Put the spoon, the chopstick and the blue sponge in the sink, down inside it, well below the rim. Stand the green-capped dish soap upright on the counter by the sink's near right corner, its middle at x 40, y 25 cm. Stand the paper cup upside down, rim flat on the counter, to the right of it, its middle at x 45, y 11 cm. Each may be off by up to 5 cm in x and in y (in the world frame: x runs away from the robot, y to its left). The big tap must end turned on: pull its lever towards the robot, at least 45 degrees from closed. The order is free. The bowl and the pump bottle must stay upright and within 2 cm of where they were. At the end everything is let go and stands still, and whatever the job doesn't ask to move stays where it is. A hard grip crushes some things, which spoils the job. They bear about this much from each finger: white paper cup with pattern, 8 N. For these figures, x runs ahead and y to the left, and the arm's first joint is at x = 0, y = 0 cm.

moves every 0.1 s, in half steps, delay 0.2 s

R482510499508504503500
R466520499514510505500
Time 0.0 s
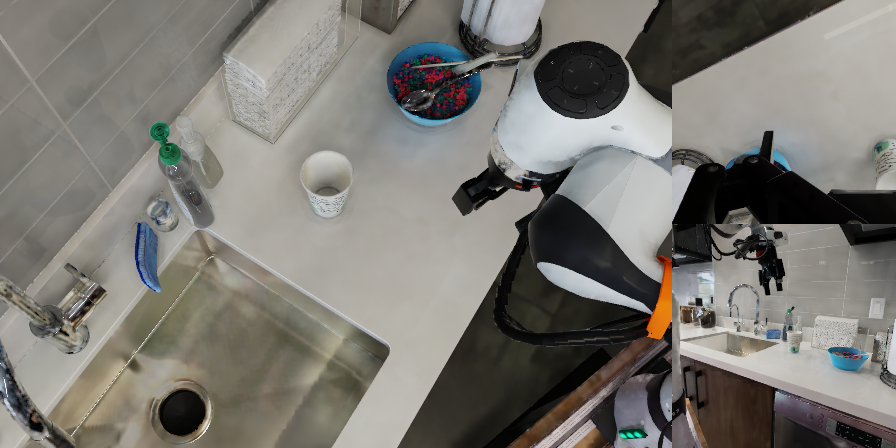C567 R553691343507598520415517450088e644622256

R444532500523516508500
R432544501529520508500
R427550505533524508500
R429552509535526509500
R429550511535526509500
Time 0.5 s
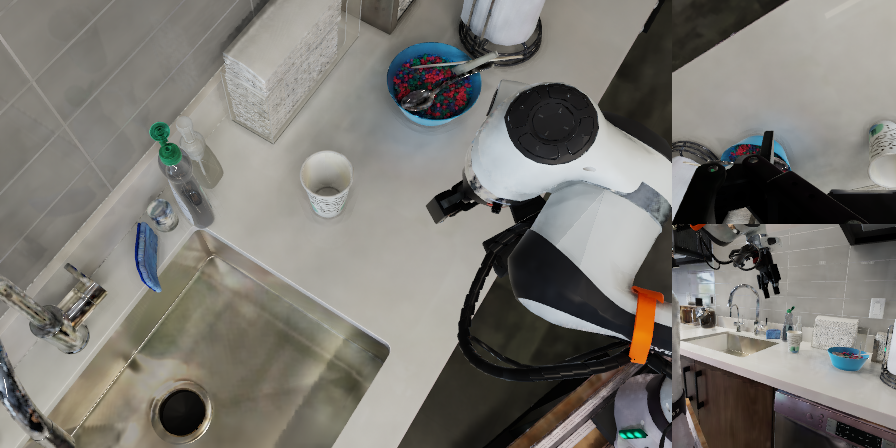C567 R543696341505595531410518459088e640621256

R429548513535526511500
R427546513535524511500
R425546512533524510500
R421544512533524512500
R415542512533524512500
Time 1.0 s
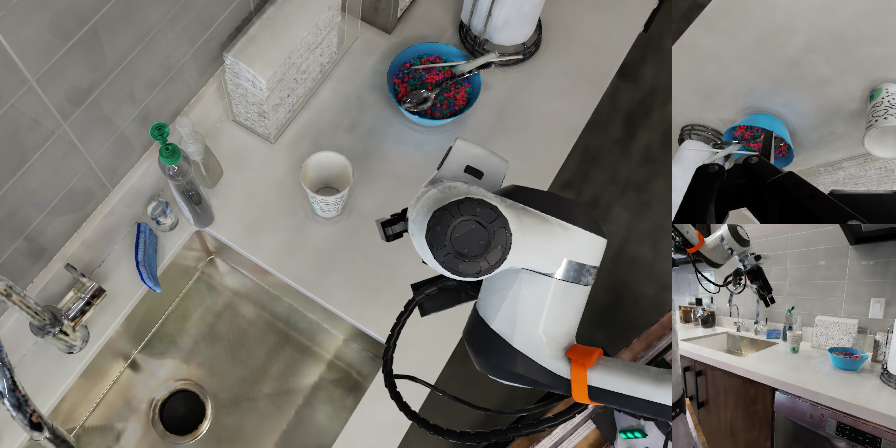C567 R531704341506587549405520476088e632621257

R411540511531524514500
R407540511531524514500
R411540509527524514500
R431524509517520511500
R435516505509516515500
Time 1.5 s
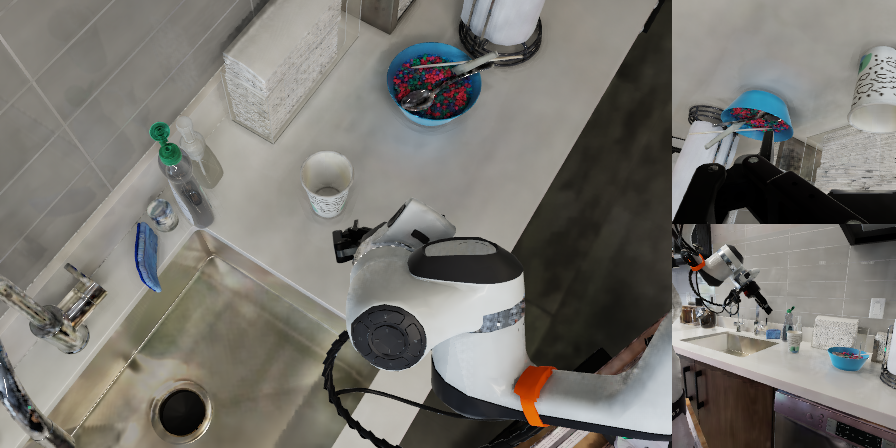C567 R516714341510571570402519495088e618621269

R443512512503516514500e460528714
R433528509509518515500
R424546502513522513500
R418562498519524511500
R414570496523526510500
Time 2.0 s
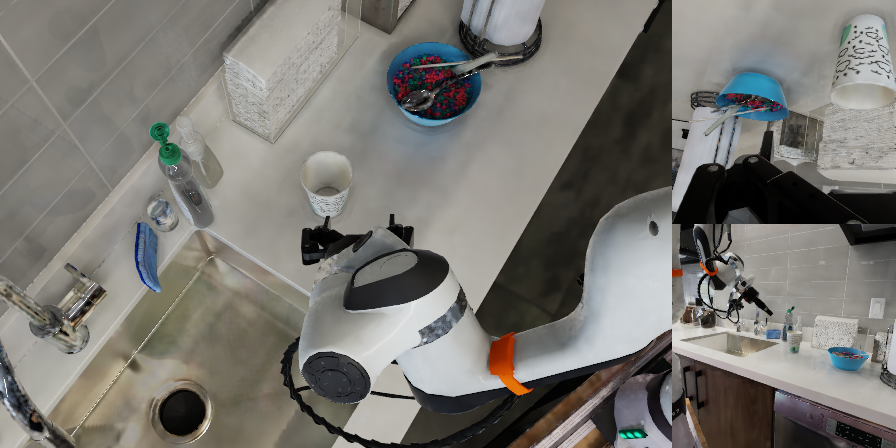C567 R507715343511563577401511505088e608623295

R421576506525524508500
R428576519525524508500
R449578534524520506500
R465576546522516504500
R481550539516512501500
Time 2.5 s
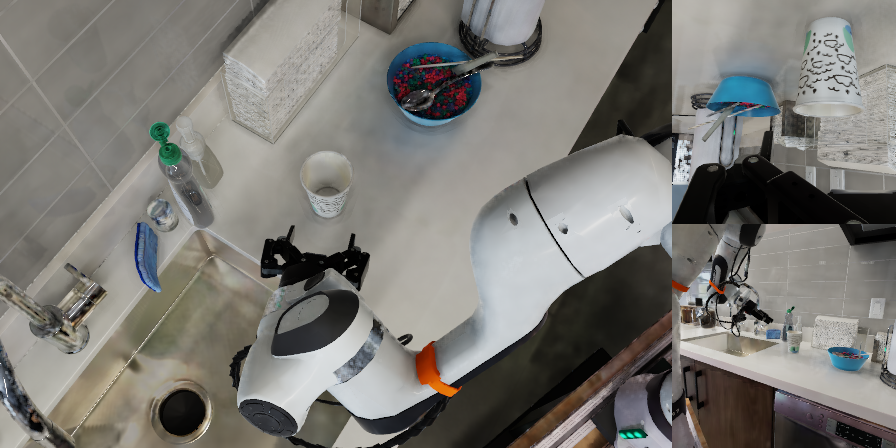C567 R493729343517550585402502519088e586640311

R493540540512508501500
R499530536512506501500
R503526534512504501500
R502516526510502499500
R502516522508502499500
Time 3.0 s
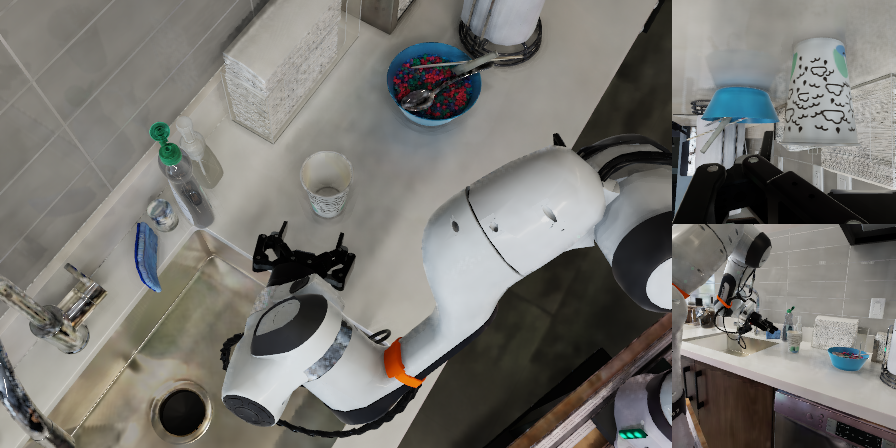C567 R491740350521545587403501523088e578650314

R503512520508502499500
R503510518508502501500e489508491
R501510518508502501500e489508491
R499510516508500501500
R497510516506500500500
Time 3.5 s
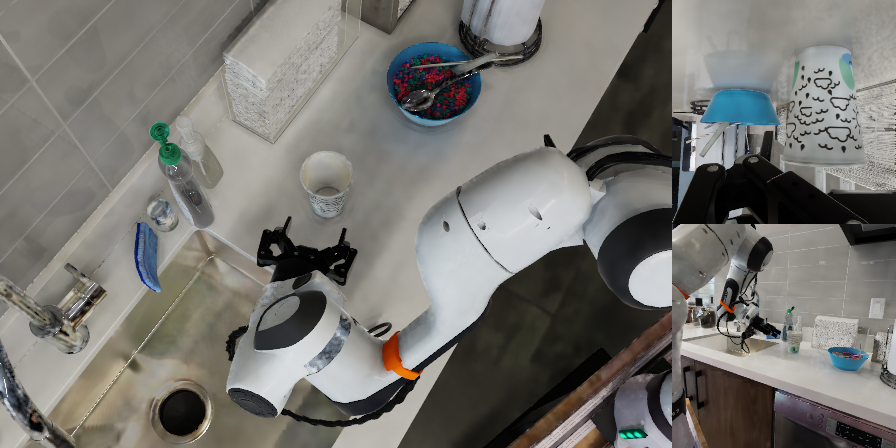C567 R493744353522543588403501524088e576652315

R497512516506500500500
R497510516
R495506512
R493502508
R494498506
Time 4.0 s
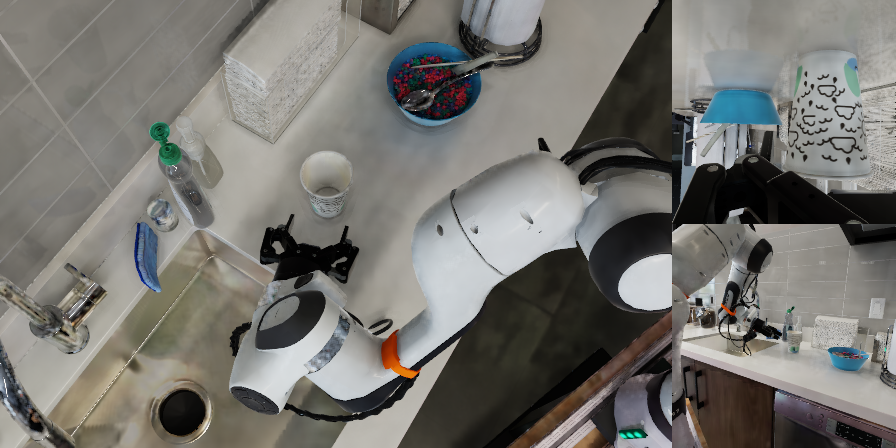C567 R493746355523540589403501524088e575653315

R494496506
R496498504
R498498504
hold
hold
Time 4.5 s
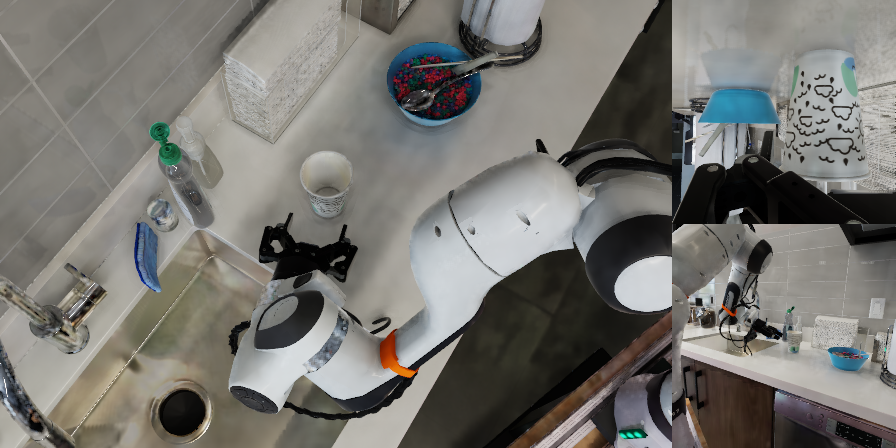C567 R493746356523539589403500524088e575654315

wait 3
R504512524
R510522549
R515530565
R519534568
R518532559
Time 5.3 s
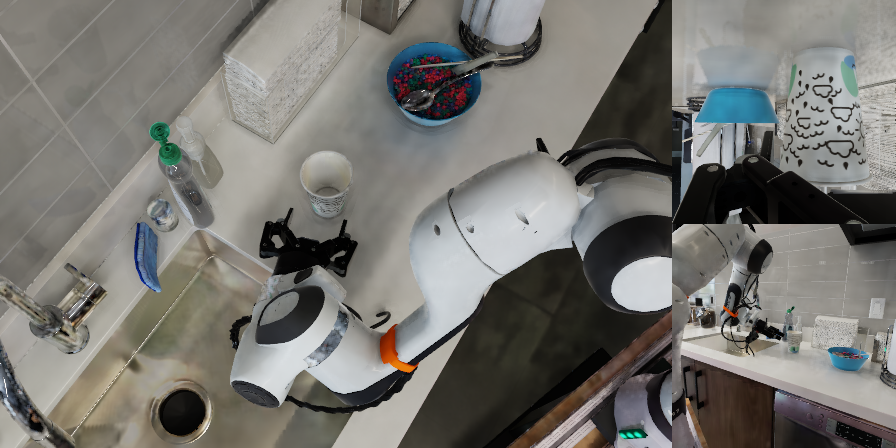C567 R493747361522538590403500524088e575654316

R513524539
R510520529
R508516521
R508514521
R508514521
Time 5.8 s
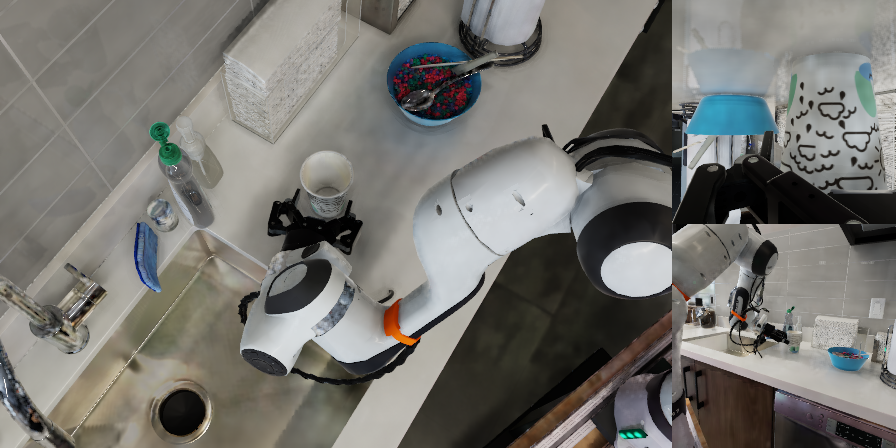C567 R495752370523538590403500525088e576656319

R508514521
R508514521
R509514519
R509514517
R507512513
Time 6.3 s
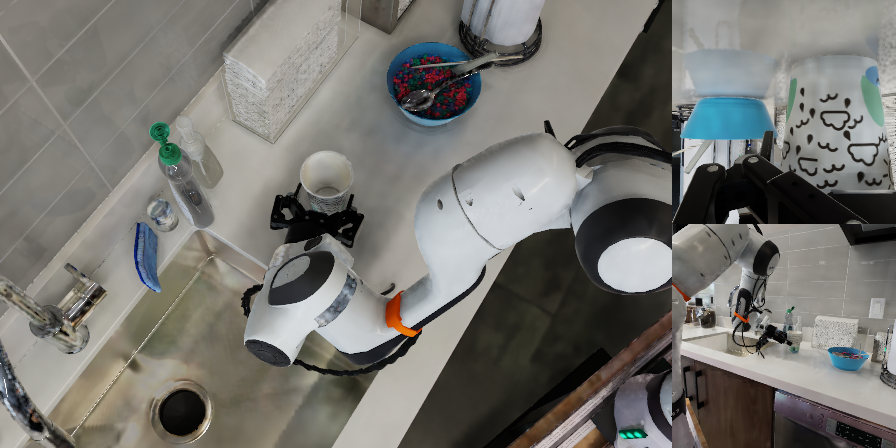C567 R496753373523538590403500525088e576656320

R506510506
R504508502
R504506502
R504504502
R504502500
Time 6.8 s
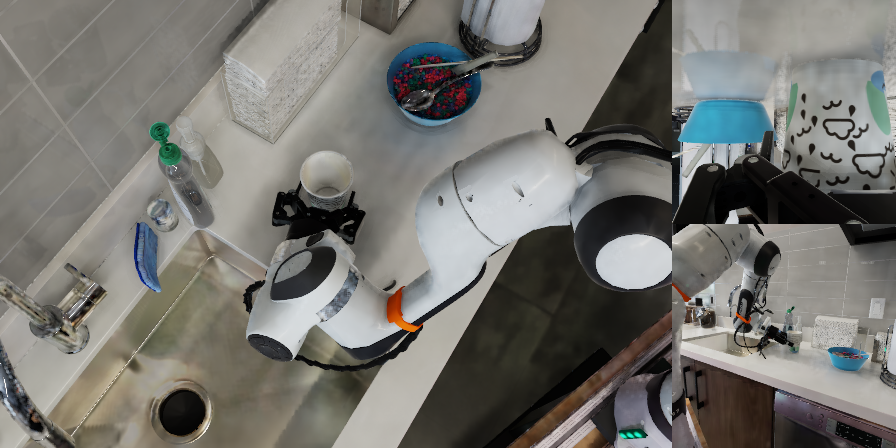C567 R496754375523538589403500525088e577657321

R504502498
R502500496
R502500496
R500498496
hold
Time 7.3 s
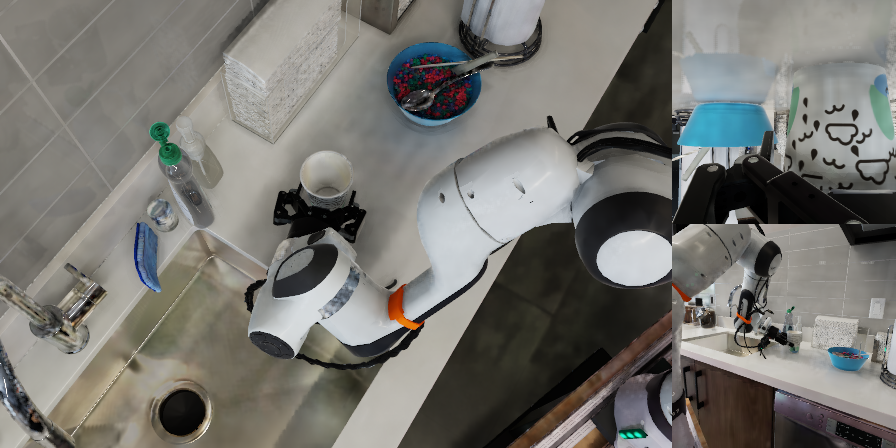C567 R497755375522539589403500524088e577657322

hold
hold
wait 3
R502498500502500500484
R502498500502500500484
R502498500500500500486
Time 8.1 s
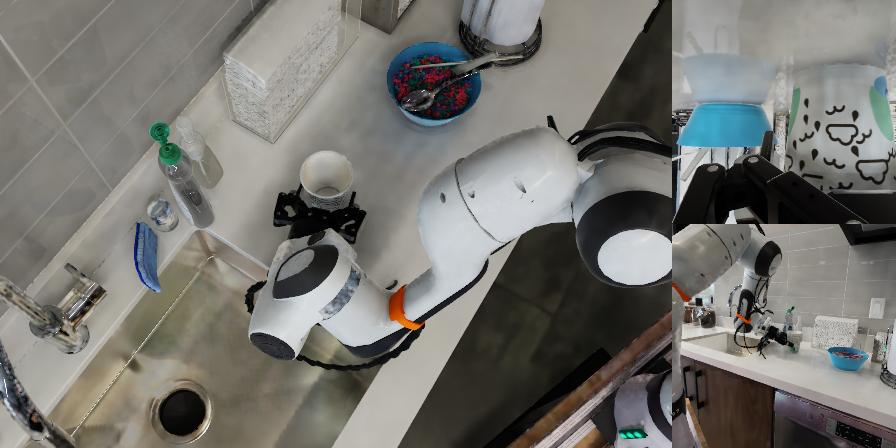C567 R497755375522540589403500524087e577657322

hold
hold
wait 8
R500474500498500506500
R500450500493502512500
R500428500489502517500
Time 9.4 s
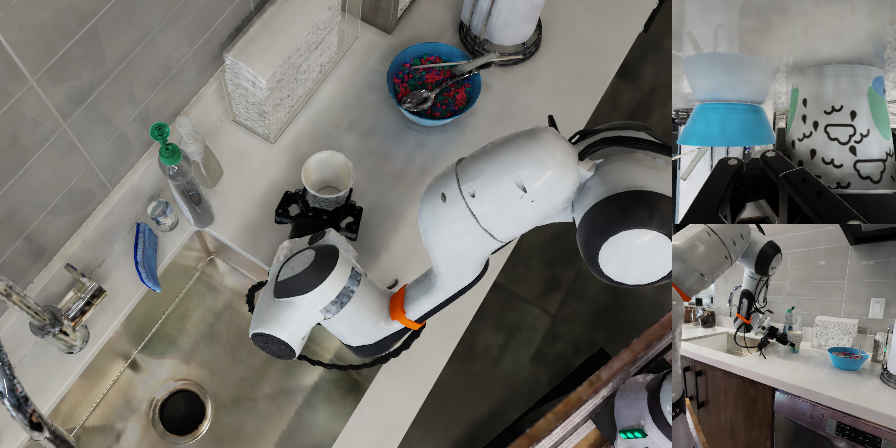C567 R497754375522539589403500524072e579655322

R502418498487502519500
R504440496489502513500
R506468496491500507500
R504494494494500504500
R502510494
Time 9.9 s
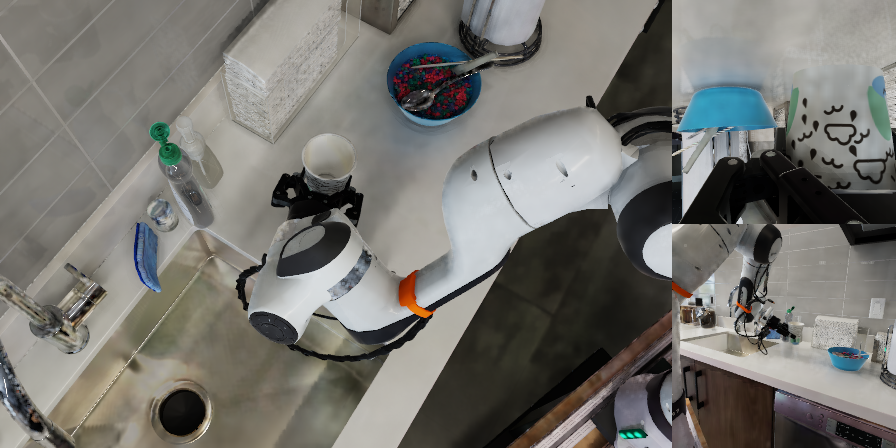C567 R496742376519545587403493525072e584648322

R500512496
R498510498
R498506500
R498504500
hold
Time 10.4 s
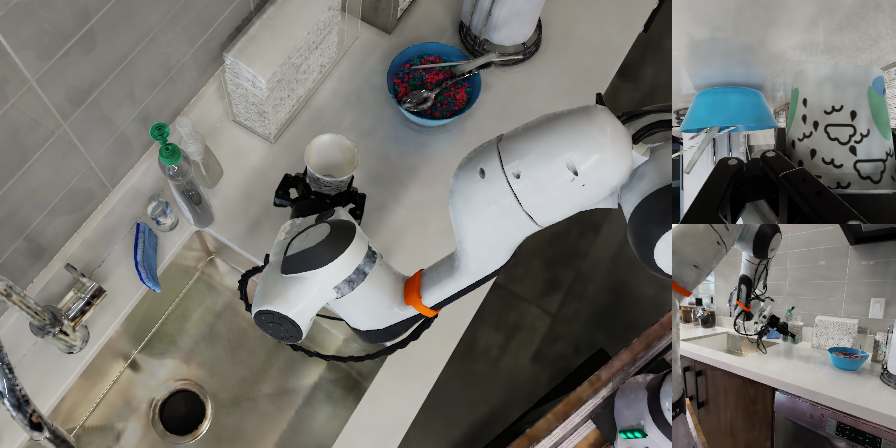C567 R497742375519547586403493525072e586646321

hold
hold
hold
R498498502
R498498502
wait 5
R506496498495500510500
R510490495489502519500
R523480492480502531500
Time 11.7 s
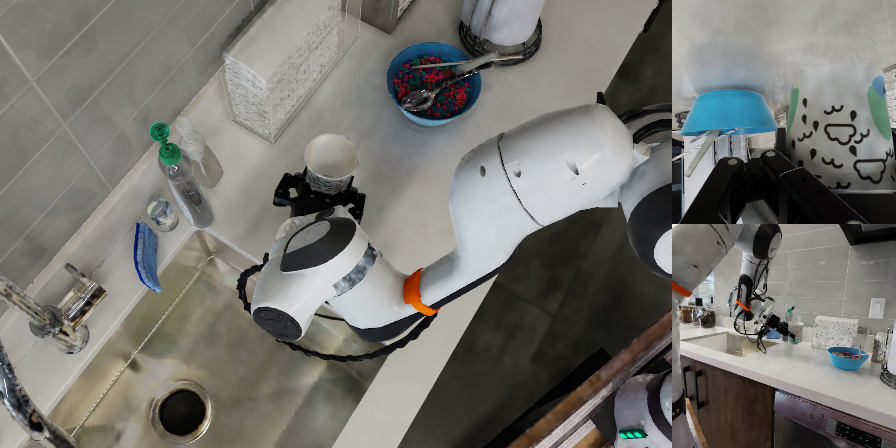C567 R497742375518548586404491526072e588645321

R535472489475502536500
R545466485473502540500
R551466482473502542500
R554468478473504542500
R556472476475504540500
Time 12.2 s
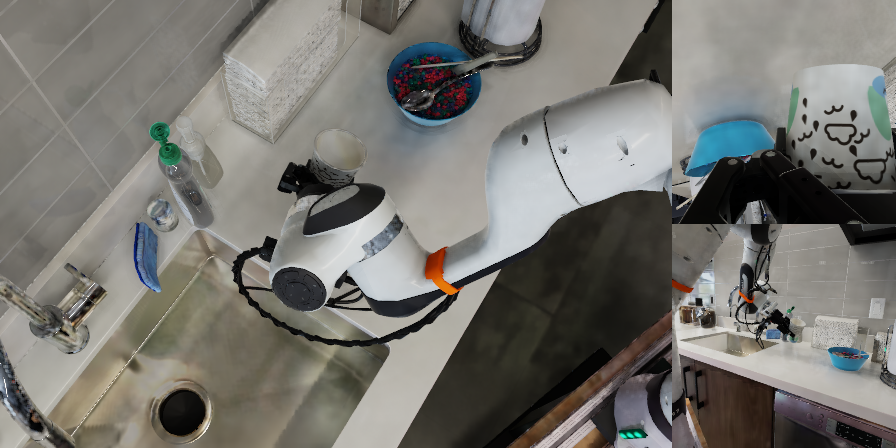C567 R498739374506566575409473531072e598637320

R558476474475504540500
R558478474475504540500e568432399
R558480474475504540500e555440386
R560478476477506538500
R560480476479506539500
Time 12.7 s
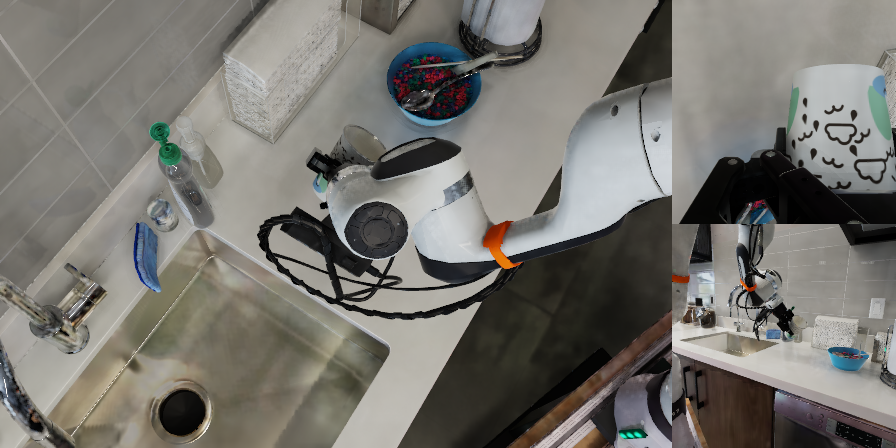C567 R503735371485580558421455542072e612626310

R560482476479506537500
R562488476479504535500
R560492478479504535500
R552496480482502529500
R547500481488500523500
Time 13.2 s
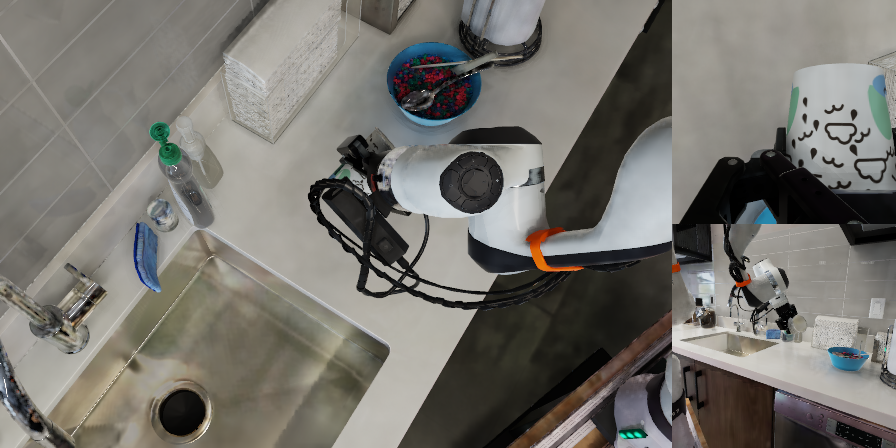C567 R510731368463583542439444556072e617620295

R530500476491498515500
R522506472493496512500
R518514469493494508500
R516522469494492502500
R514520469494492502500
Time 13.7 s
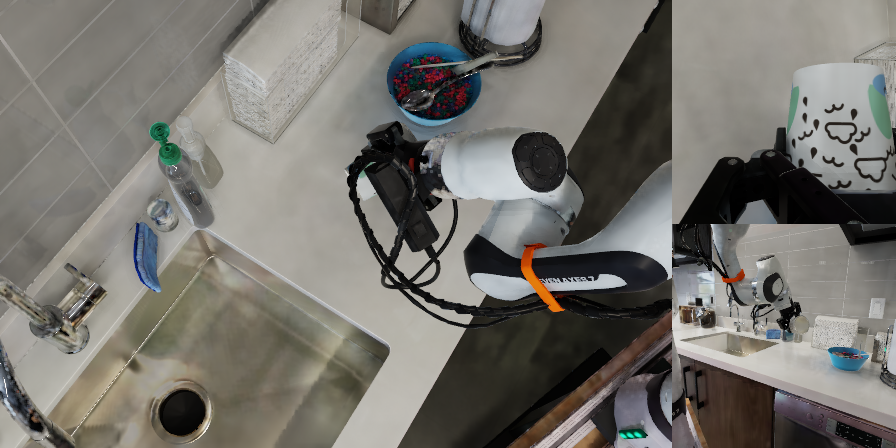C567 R515728369452579538451439562072e619619288

R512516471494492502500
R510516469494492502500
R509522465494490502500
R509530463492488499500
R515530459485488511500e566508577
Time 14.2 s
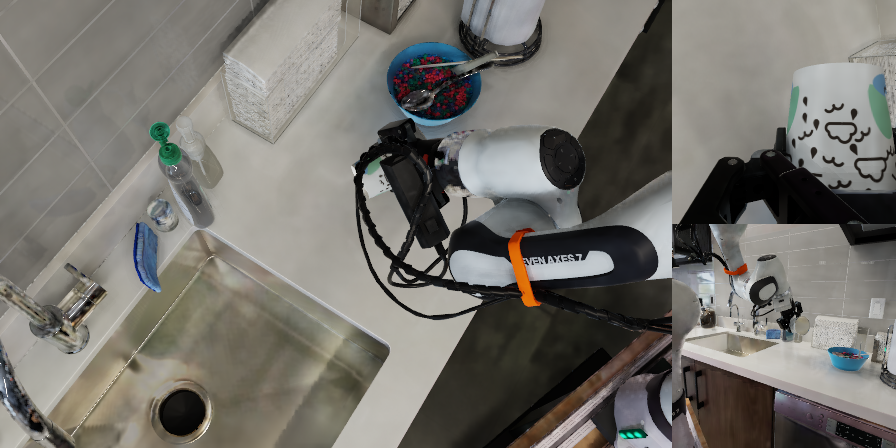C567 R518727369447576537457438566072e622619290

R521526455478490524500e609520620
R530522450471490536500e653542660
R537528439460490547500e690570695
R540540425452490555500e718604721
R535548410445486560500e732642730
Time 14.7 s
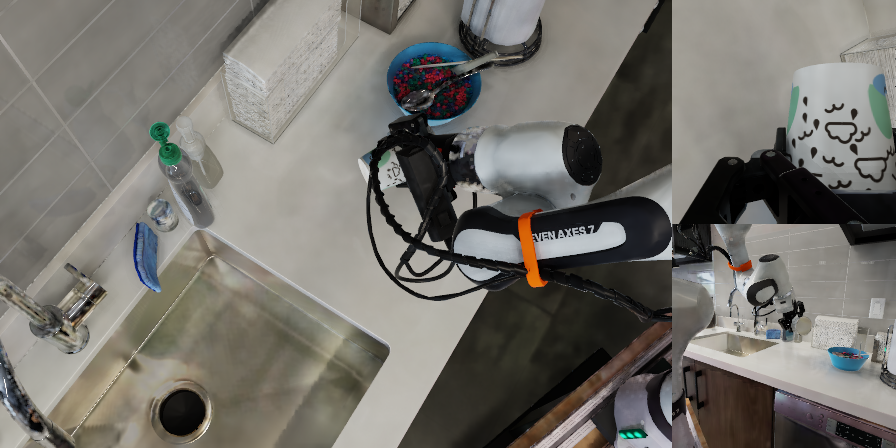C567 R522725372441572537464436568072e632621301

R525544402445484564500e735678716
R505516404449482568500
R488482417455486573500
R485464437460490575500
R490458451464492574500
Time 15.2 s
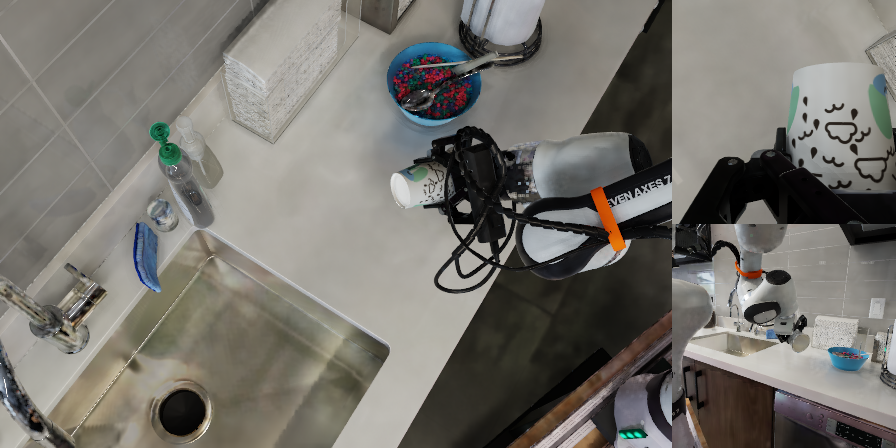C567 R533738366427565522479448583072e658636325

R499458462469494572500
R506456470473498570500
R512458477475498568500
R514460479477498566500
R517460485479500565500
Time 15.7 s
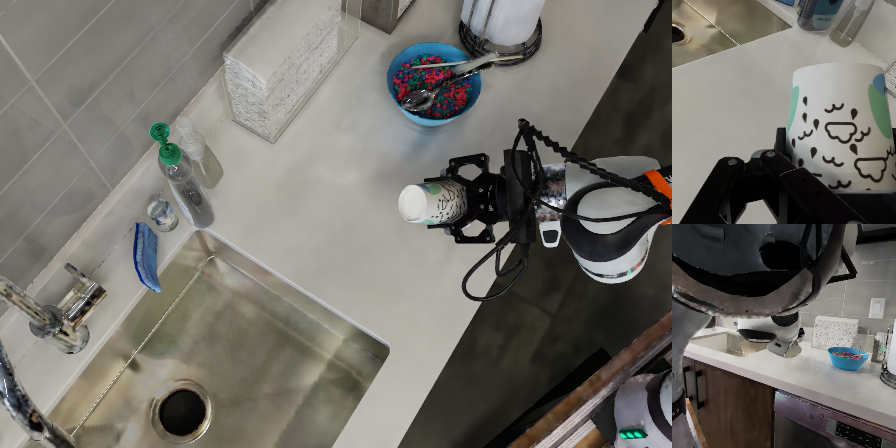C567 R536741358408537509497470595072e688678335

R521460490481504563500
R523466494483506563500
R526472498484504557500
R520470505493506546500
R515482515495506540500
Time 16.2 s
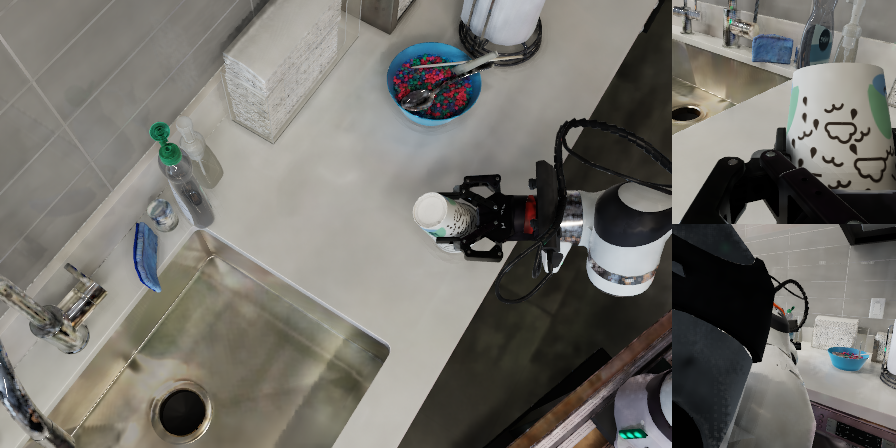C567 R539743353401508506505492600072e703711322

R509496519497506536500e505512480
R505496520500506530500e500494502
R506498529502508530500
R507498539504510528500
R507496541507510521500e499482514
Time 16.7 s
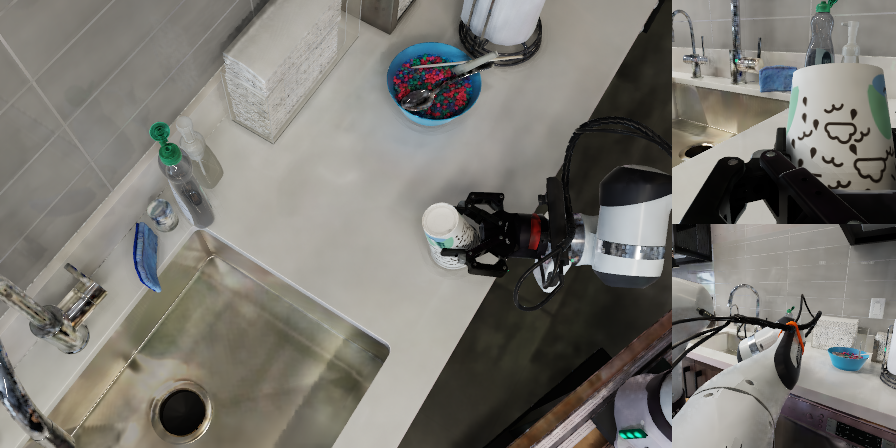C567 R541746349400494506506502600072e706721312

R511498535507506515500e501468518
R514502529509504509500
R520506526512502505500
R528508522512504503500e509428519
R533508520512504501500e511414519
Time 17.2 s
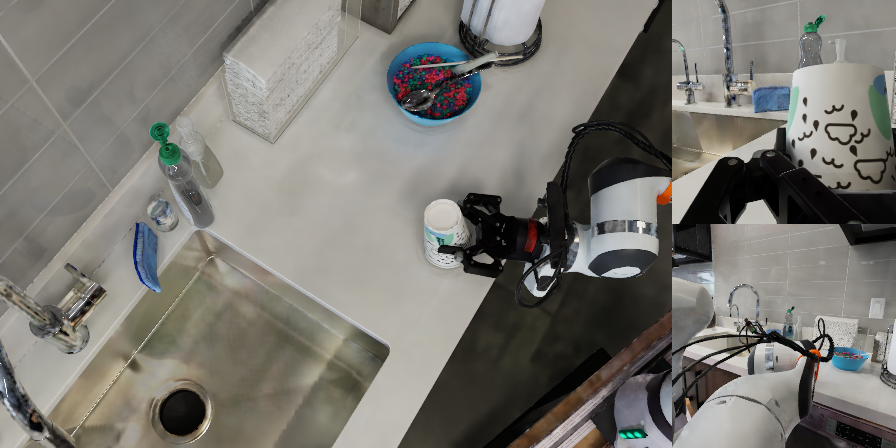C567 R540746352402485510509505599072e705720314

R535512521512502499500
R531510520514502497500
R527508520514502497500
R522504522512502499500e503448510
R518502521512502499500e503454510
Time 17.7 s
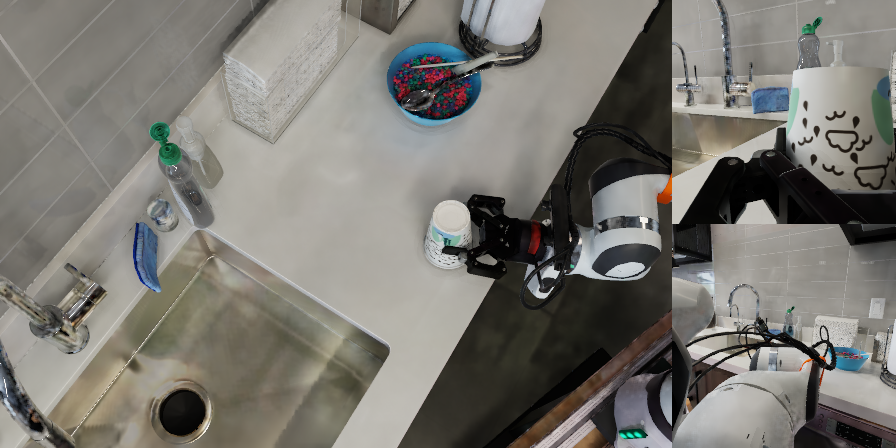C567 R543747352402485510510506599072e706714315

R516500521512502499500
R516500521512502499500
R515498519510502501500
R511496513506500500500
R506496506
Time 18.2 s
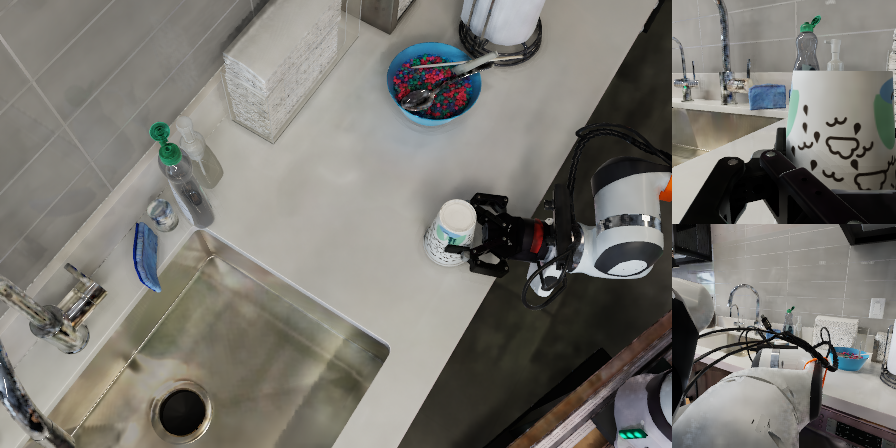C567 R544748353402485511510503599072e706711316

R500496500
R496496498
R496496498
R498496500
hold
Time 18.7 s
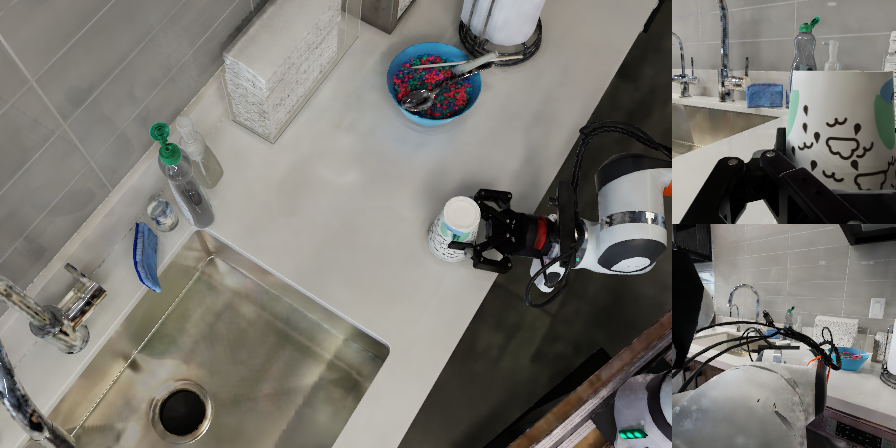C567 R545748354402485510510500599071e706707317

hold
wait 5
R500498502500502500516
R500498502500502500516
R500498502500502500514
R502500502500502500505
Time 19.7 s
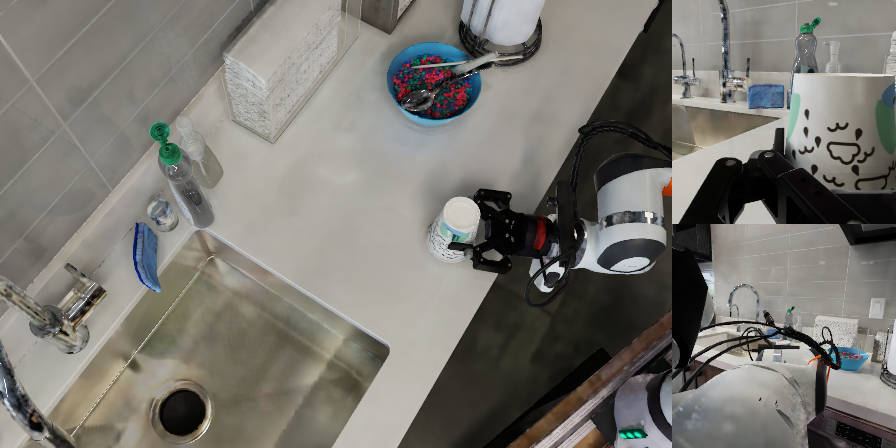C567 R545748354402484510510500600082e706707317

hold
hold
R500504498
R500504496
R498504496
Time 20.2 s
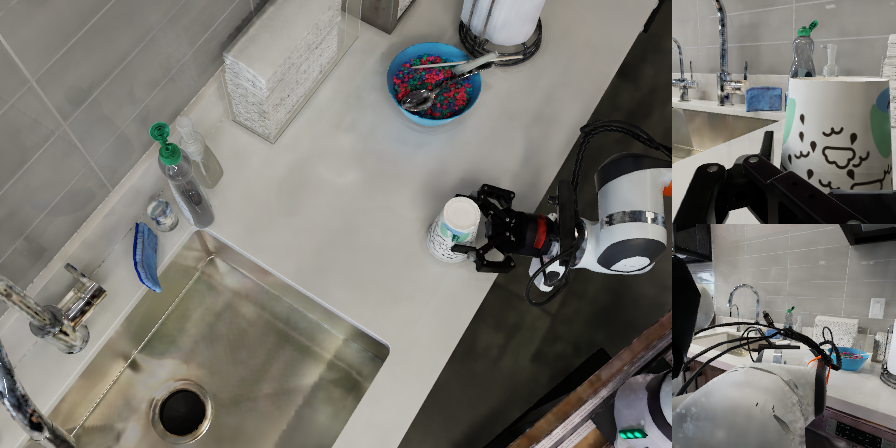C567 R545747355402484511511501599087e706708317

R498504496
R498502496
R512488495
R525474494
R531462492501500492500e513412483
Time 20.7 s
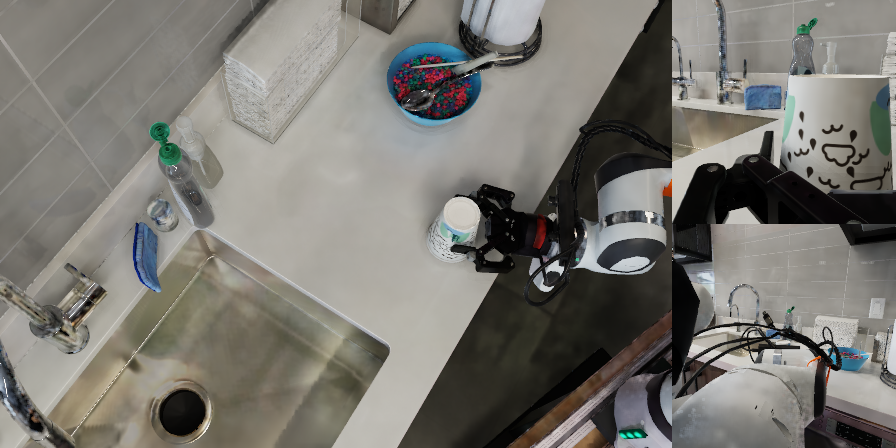C567 R545748355402484511511501599087e707708316

R533454492499498486500e513388481
R527448488498496474500
R519448481499494462500
R513444481497492454500
R509440483496492450500e482354501
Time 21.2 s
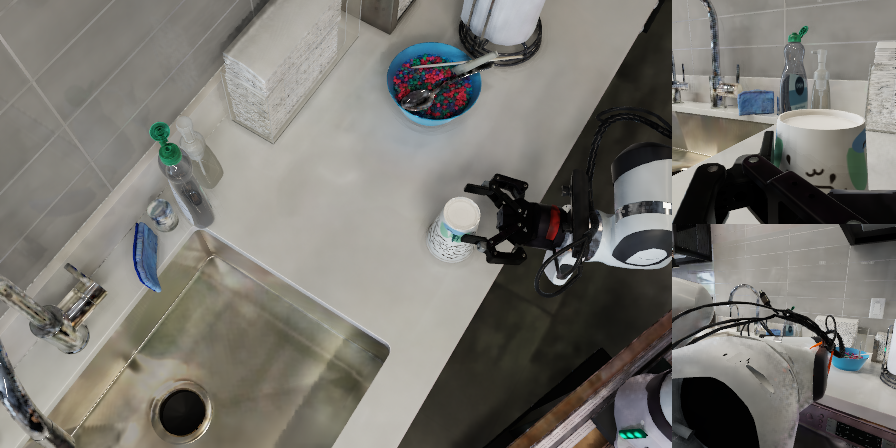C567 R549738356401491514514501599087e708698313

R506450498494494445500e463336513
R501460512492496443500
R496480534492496443500
R486494547492494443500e363222486
R479514565492494439500e318206470
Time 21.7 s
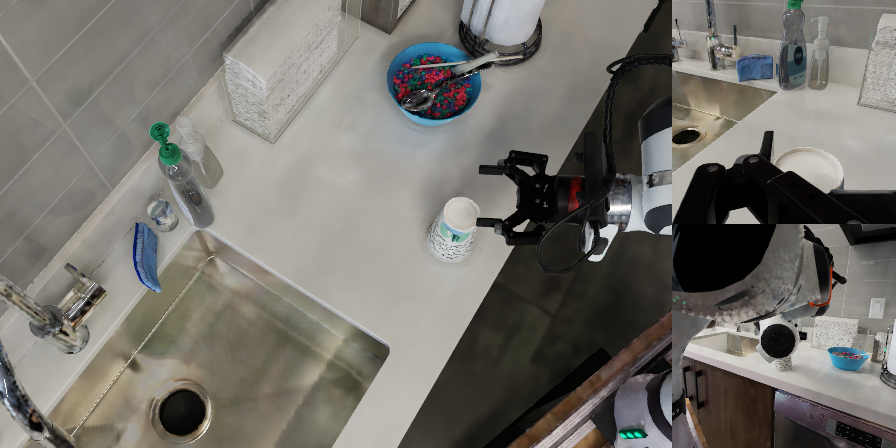C567 R552726359403521513514501599087e703675311

R475526572491492437500
R474536576491492435500
R476546580489492433500
R478550581489494433500
R476548582487494433500
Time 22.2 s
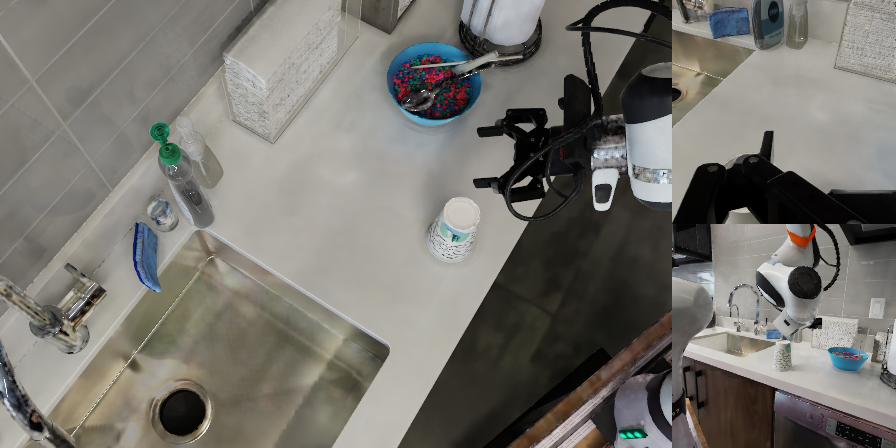C567 R551723374414548514516500599087e680639305

R474544582487494435500
R474540584487494435500
R474536584487494437500
R472534584487496437500
R470532586487496437500
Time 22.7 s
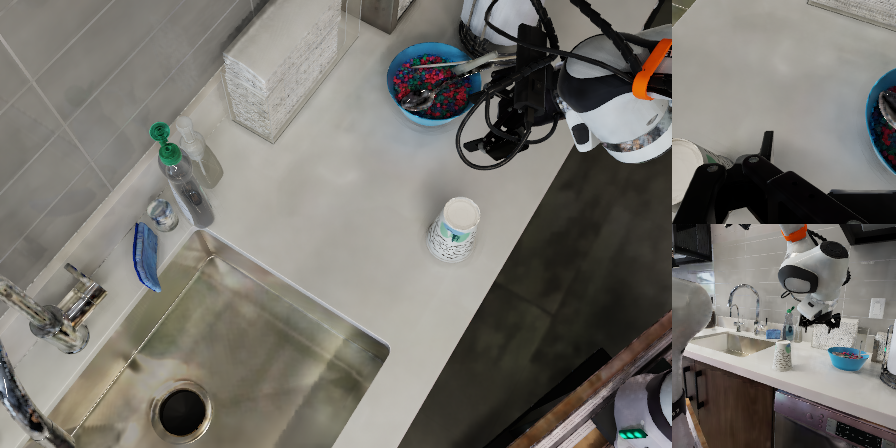C567 R551727390432573511516500599087e647621299

R470530586487496437500
R470530586489496435500
R469532588489496435500
R469532588489496433500
R468532586487496435500e323608561
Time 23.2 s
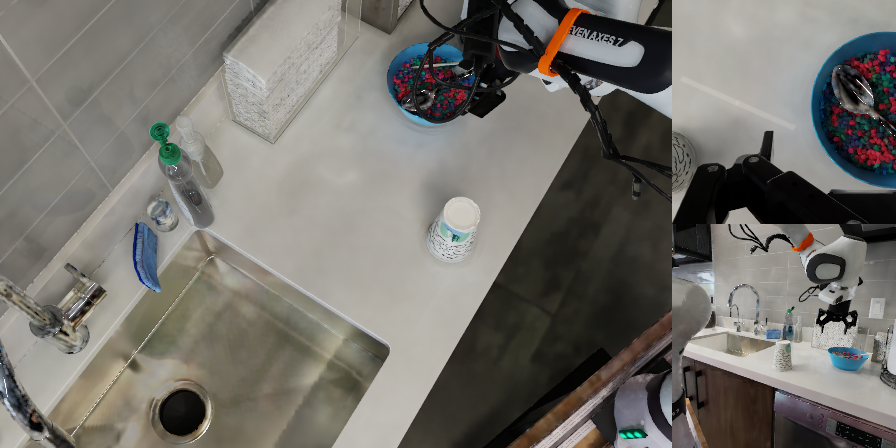C567 R550728409461592507518501598087e612624302

R466532586487496435500e344622577
R464532578486496439500
R466528556490496451500
R465526544491496457500
R466522532491496461500
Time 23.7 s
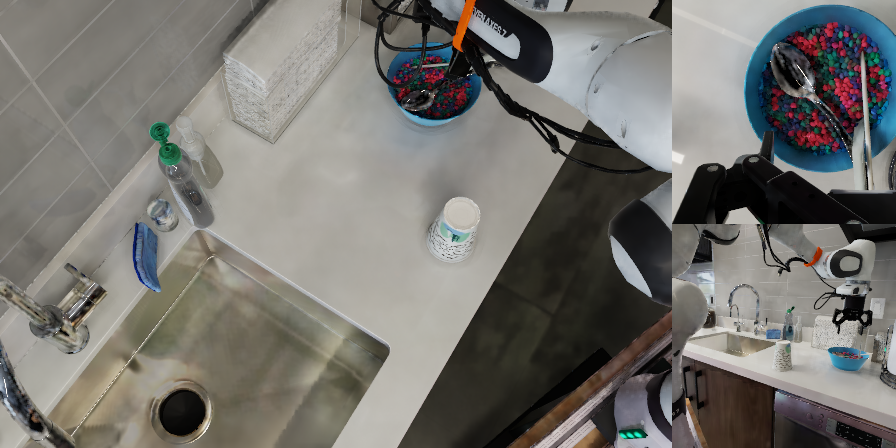C567 R549730424489599503519499598087e590637310

R464516525491496465500
R464514519490496469500
R465516509490496473500
R466516503492496477500
R466516497492496479500
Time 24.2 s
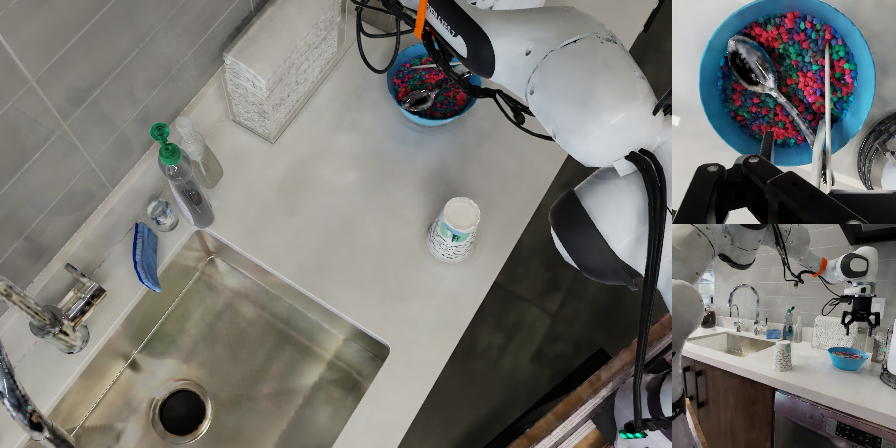C567 R549732434506600500519498598087e581650320

R466516496492496479500
R464514493492496479500
R465514491492496479500
R465516485493496483500
R465516481493496487500
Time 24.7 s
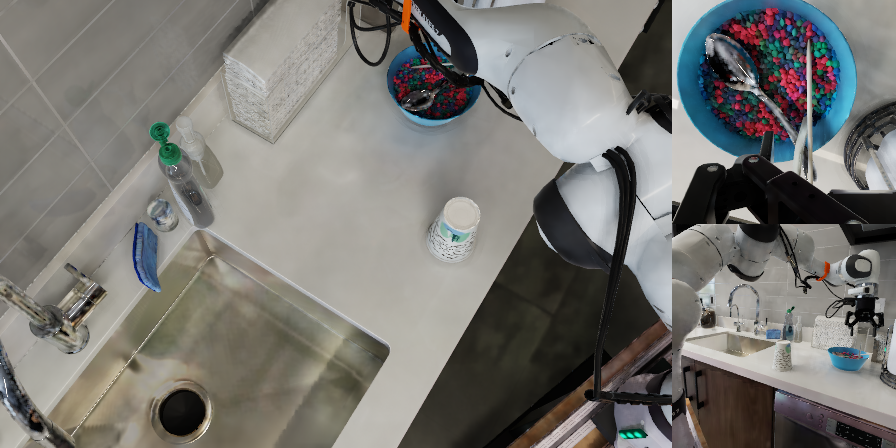C567 R549732439514599499519498598087e580658327

R468516474493496489500
R468514470493496491500
R466514467493496491500
R466514465493496491500
R470512472495496492500
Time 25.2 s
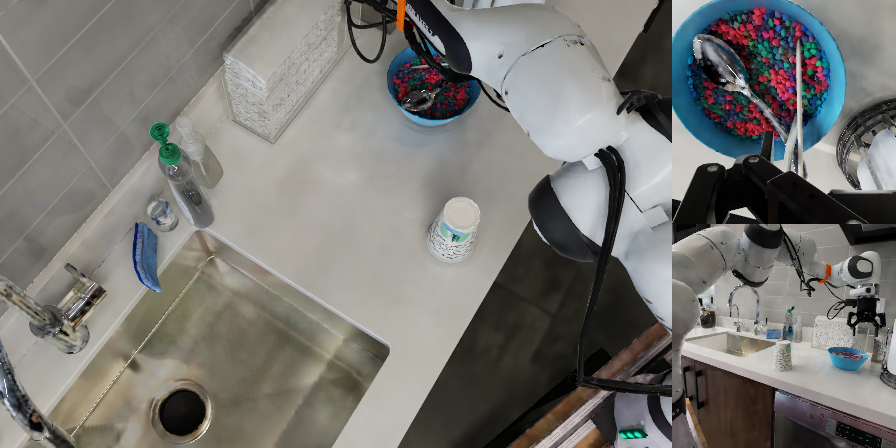C567 R548732440517598498519498598087e580662330

R481510483496496494500
R495506492
hold
R504498498
R502496500
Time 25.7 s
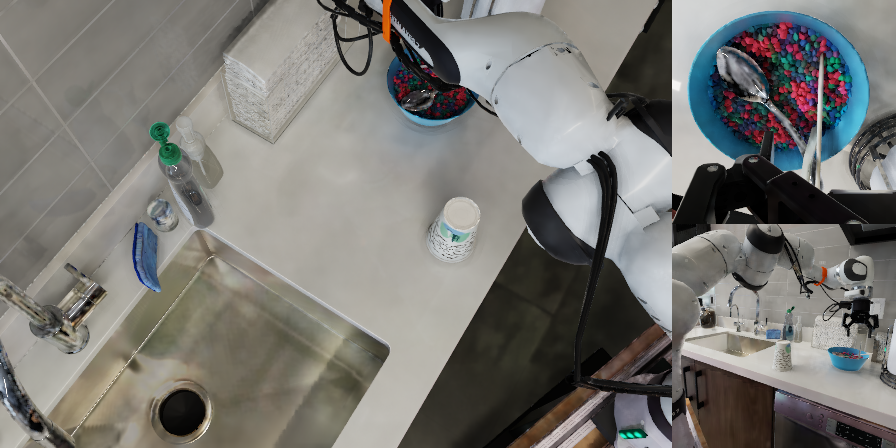C567 R544734437521598496517500599087e579664330

R502496500
R502496500
R502496500
R502496500
hold
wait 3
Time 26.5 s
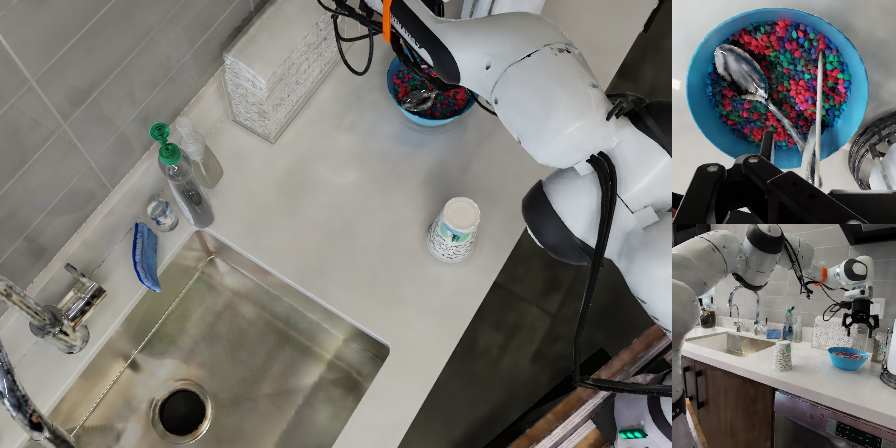C567 R545734437522598496517500598087e579664330

hold
R502518496500500502460
R504536496500500502460
R508556497500498502460
R506570496502498502460
R504574498502496502460
R500570498502496502469
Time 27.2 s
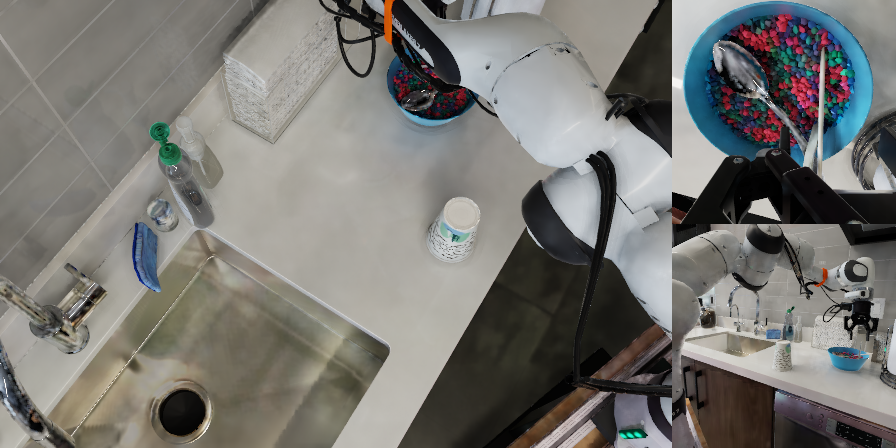C567 R546738437522597495518501598057e579664330

R498562498502496504478
R496546502504496504487
R496538502504496504500
R496534502504496504500
R496536502504496504500
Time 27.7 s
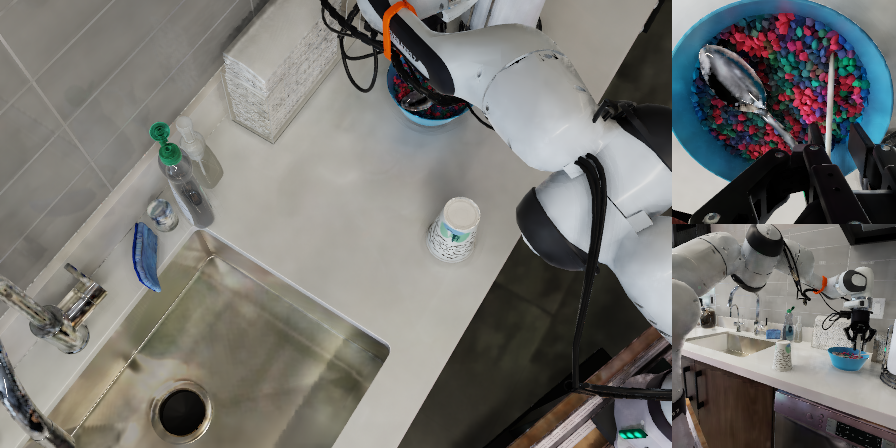C567 R548746436523597495518501598026e577665329

R496538502504496504500
R496538502504496504500
R496538502504496504500
R494532502504496504500
R494526504504496504500
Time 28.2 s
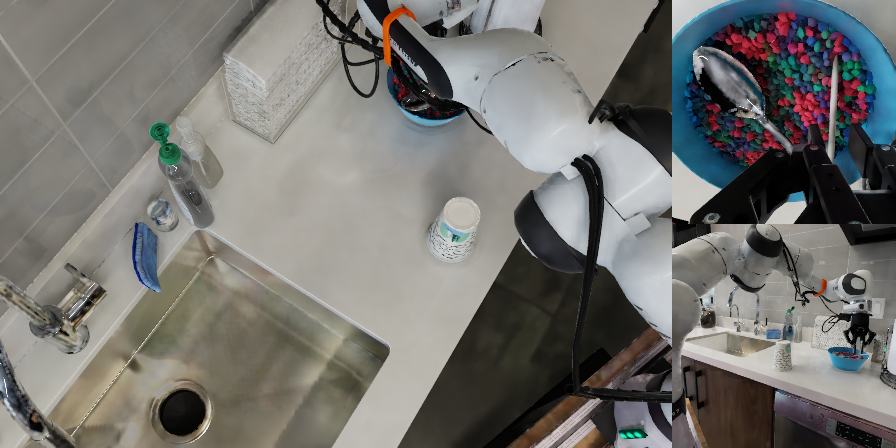C567 R548749436523597495517501598026e577666329

R494522504504496504500
R494520504504496504500
R494520504502496504500
R492518503502496504500
R494516504
